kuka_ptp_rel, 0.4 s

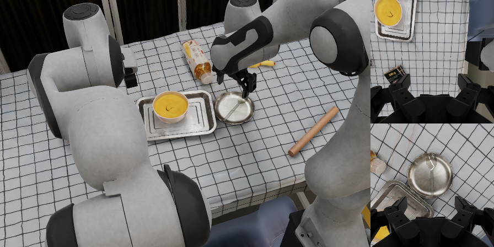R joints 5 6 9 -141 3 145 21, 457 -129 128, -3 4 -100, -82 -57 0, 85. L joints -1 -40 1 -154 0 113 45, 326 250 306, -2 -1 -100, -100 0 2, 85. Camera -402 235 1225, 57 -14 -81, -27 -96 -3

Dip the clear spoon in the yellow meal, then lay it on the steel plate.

R: PTP_REL {A1 -0.02, A2 -0.08, A3 0.01, A4 -0.08, A5 0.08, A6 -0.03, A7 -0.11}
